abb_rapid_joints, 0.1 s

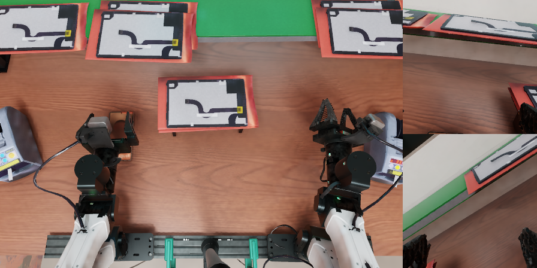R joints -12 54 12 41 -7 29, 325 -302 235, 99 -9 -4, -10 -87 -48, 75. L joints 0 53 6 41 0 -6, 315 261 196, 99 2 -11, 3 -100 9, 91. Camera 24 29 910, 33 0 -94, 1 -100 0
T_ROB_R: MoveAbsJ [-11.8,54.4,11.6,40.7,-7.2,29.3], vmax, fine, tool0;
T_ROB_R: g_MoveTo 74.8;
T_ROB_L: MoveAbsJ [0.0,53.1,6.4,40.6,0.3,-5.6], vmax, fine, tool0;
T_ROB_L: g_MoveTo 90.6;

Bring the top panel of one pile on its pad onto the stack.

T_ROB_R: MoveAbsJ [-26.0,78.0,21.0,55.2,-27.0,39.8], vmax, fine, tool0;
T_ROB_R: g_MoveTo 74.6;
T_ROB_L: MoveAbsJ [-5.5,68.8,14.5,51.1,-3.9,-26.0], vmax, fine, tool0;
T_ROB_L: g_MoveTo 80.9;
